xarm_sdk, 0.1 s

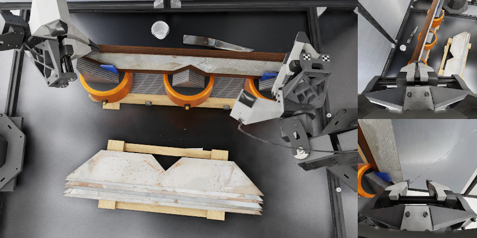R 155 -237 258, 98 -8 -16, 16 -3 99, 55. L 173 150 233, 24 -62 -74, -96 -27 -9, 0. Camera -129 -23 805, 26 1 -97, -1 -100 -1
right.set_servo_cartesian([155.3, -236.7, 257.8, 99.4, -1.2, 85.3])
right.set_gripper_position(717)
left.set_servo_cartesian([173.2, 150.4, 232.7, -173.1, -41.6, -79.0])
left.set_gripper_position(0)

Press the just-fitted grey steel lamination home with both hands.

right.set_servo_cartesian([153.4, -229.6, 236.4, 98.8, 0.4, 86.3])
left.set_servo_cartesian([173.3, 153.3, 213.9, -173.6, -40.8, -78.4])
